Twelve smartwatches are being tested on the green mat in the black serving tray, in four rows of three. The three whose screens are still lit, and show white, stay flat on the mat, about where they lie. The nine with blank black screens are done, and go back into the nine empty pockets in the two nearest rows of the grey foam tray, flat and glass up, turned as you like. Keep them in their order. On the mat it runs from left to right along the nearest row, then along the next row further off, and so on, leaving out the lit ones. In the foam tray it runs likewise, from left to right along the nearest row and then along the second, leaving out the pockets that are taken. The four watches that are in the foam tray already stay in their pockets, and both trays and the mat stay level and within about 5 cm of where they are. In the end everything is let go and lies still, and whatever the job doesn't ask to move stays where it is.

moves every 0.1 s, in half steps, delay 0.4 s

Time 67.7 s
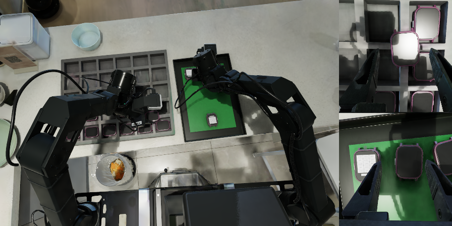C575 R538690346500579561600499501052 L486684298550587505511500401059

L502494504
L502496502
hold
hold
hold
hold
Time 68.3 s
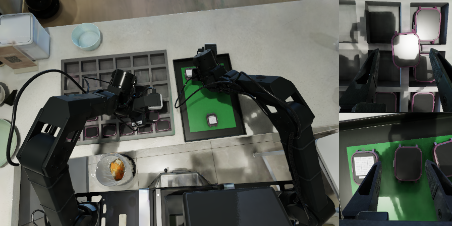C575 R538690346500579562600499501052 L486684298550587506511500401059

R504514502500504502500 L500512496500492500500
R510526505500506502500 L500526492500486500500
R512540503498506500500 L501534488500490500500
R512544499 L501538488498494500500
R506534496 L500530494
R504524496 L498524494
R502514498500502498481 L498514498500500500475
R502508498500502498481 L498510498500500500475
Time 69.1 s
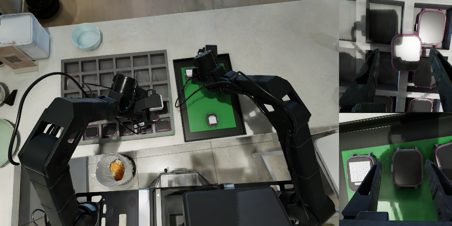C575 R539695348501578562600500498052 L487688298550586511519501402059

R502506498498500500489 L498506498500500500484
R500504498498500500493 L498504498500500500493
R502504498498500500493 L498504498498500500493
R500504498500500500493 L498506498498500502493
R500504498 L500504500
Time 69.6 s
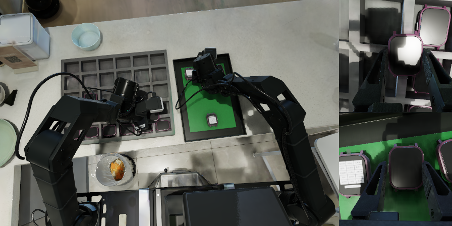C575 R539698348502579562600500498041 L487691297550586511519501402041

R500504498 L500504498
R502504498 L498506498
R502504498 L498504500
R500504498
hold
hold
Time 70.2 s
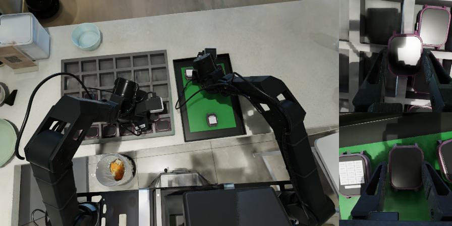C575 R539698348502578562600500498041 L487691297550586511519501402041

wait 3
R498484498 L496488500
R496466496 L490474499
R469432478500482500490 L458454503
R442402466502464502490 L427436510502504498490
R407398452504444506504 L401440520504502496490
R393416441506432504500 L390454523506502496490
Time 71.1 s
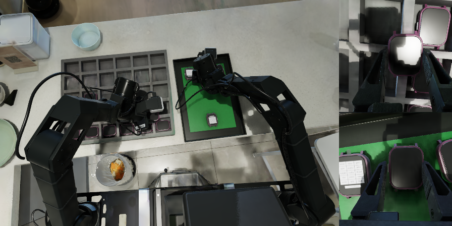C575 R540698347503579561600499497041 L486691297548587509519499402041

R396446434504428502490 L387476519504502496490
R398464432502428504490 L391486517502502496490
R402472436502428504504 L409496516
R404472438502430504500 L427504514502500498490
R401478440502430504490 L453504509
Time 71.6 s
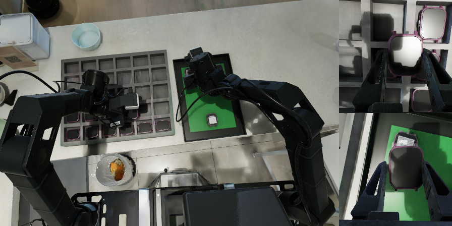C575 R521682334474580554589499545041 L462683298549587506513500401041

R397486440502428504490 L471504510
R402496438502430502504 L486498507
R403498440502432504500 L494494506
R417498451502444504490 L500490506
R430498462502456504490 L502490506
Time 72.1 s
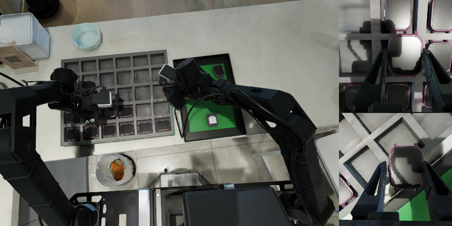C575 R497681318446580525543500590041 L446686300549587505512499401041

R449496475502470504504 L502488506
R461494484504480504500 L502488506
R475490490504488504490 L502488506
R482484495502494504490 L500490504
R490482497502496504504 L500492504
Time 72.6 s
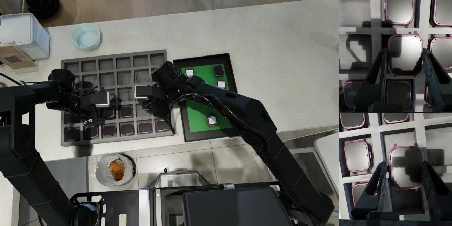C575 R480685306441580498498502600041 L445686300549587505512498401041

R492482500 L500494504
R492482500502498504490
R494482500
R494484502504500502504
R496488500 L500500500500500500504
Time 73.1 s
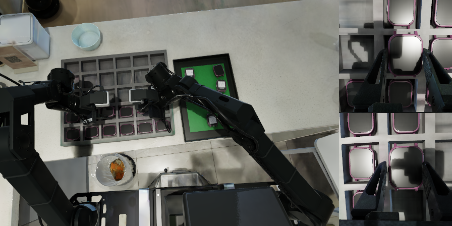C575 R478686304440580495493501600041 L445685301550587506512500401041

R496488500502500502490 L500500500500500500490
R496492502 L500500500500500500493
R500498502500500500504 L500500500500500500493
L500500500500500500493
R500502500500500500490
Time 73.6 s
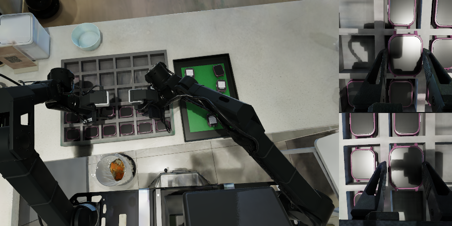C575 R477684304439579495492501600041 L445685301550587506512500401041

hold
R500502500500500500504
hold
R500500500500500500490
R500512504 L496512500500502500490
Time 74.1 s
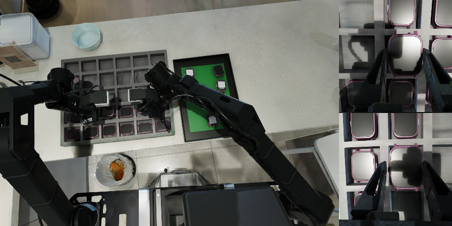C575 R477684304439579495492500600041 L445685301550587506512500401041

R498524508500500500504 L494522500
R500534508 L494532500
R500538506500500500490 L496536498498502500490
R502526504 L498530496
R504520504498500500504 L500522496
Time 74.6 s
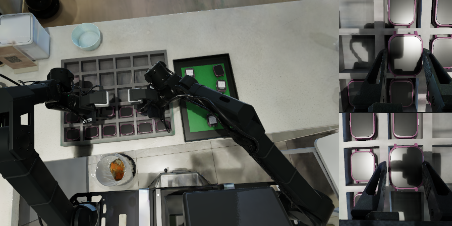C575 R477685304439579495492500600041 L444686301550587506511501401041

R504512504498500500514 L500514498498500500514
R504508504500500500505 L500510496498500500506
R504502502 L500506496
R504502504 L500506496
R504504504 L500506496
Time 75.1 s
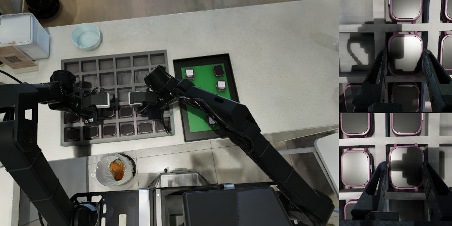C575 R476691305439579494491500600046 L444691302550587506510501401046

R504504502 L500506496
R504504502 L500504498
R504502502
hold
hold
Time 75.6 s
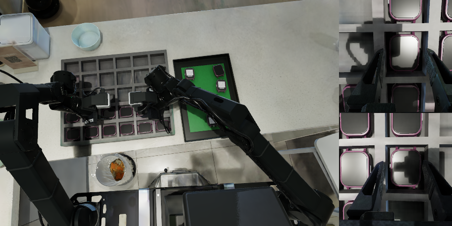C575 R476691305439579494491500600046 L444692301550587506510501401048

R508486506500504500500 L500488498
R513470509 L498476498
R548452529500520498500 L494448496
R575438547500536498500 L488424495
R602444562502550496510 L484424495504500500540
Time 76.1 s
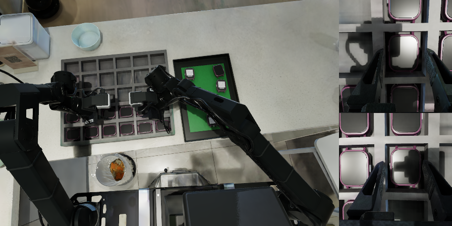C575 R476691305439579494491500600046 L444692301550586505510500401048

R612460565500556496510 L483436491504500500540
R619478559498560494506 L483460489502500500530
R620488561496560494500 L485478491502498500511
R618494561496560496500 L492492496
R618494565498562496500 L496496500
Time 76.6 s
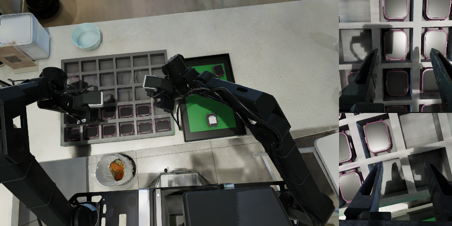C575 R499680319445581518531500595054 L441678298550586504509499400083

R616502563498560496500 L500498500
R614508563496560498500
R612518561496558498500
R608524561496556498500
R583532549496544498500
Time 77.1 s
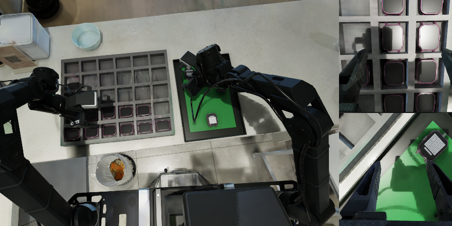C575 R526680334464585539573500568055 L439676297550586505510500401088

R564540538496532498500
R537534522498520500500
R521524515500512500500
R507512508
R502506504
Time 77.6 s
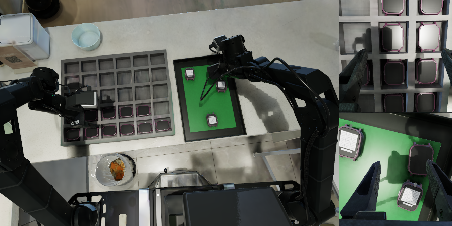C575 R550686347486587548595499530055 L439676297550586505510500401088

hold
hold
hold
hold
hold
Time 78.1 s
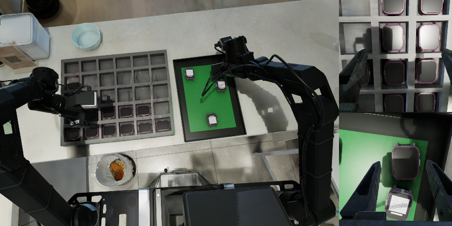C575 R554690349489587548597499525055 L439676297550586505510500401088

hold
R498514500
R500526500
R502538496
R502542496498502500500
R502532498
R502522498
R502510500500500500479
R502504502500500500479
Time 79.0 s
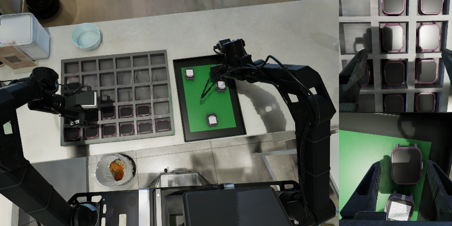C575 R554696349488586549597499524055 L439676297550586505510500401088

R502502500500500500488
R502502500500500500493
R502502500500500500493
R502502500500500500493
R500482498
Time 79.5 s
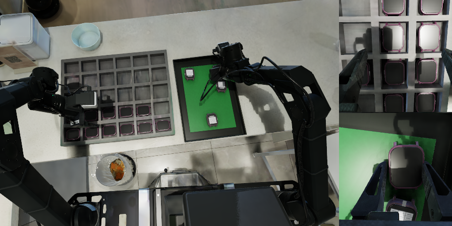C575 R554698349489587549597499524041 L439676297550586505510500401088

R496464496
R469432478500482500490
R438404466502466502490
R403406446504448504504
R384426431504432504500
R381456419500426502490
R385474415498426500490
R385484417500426500504
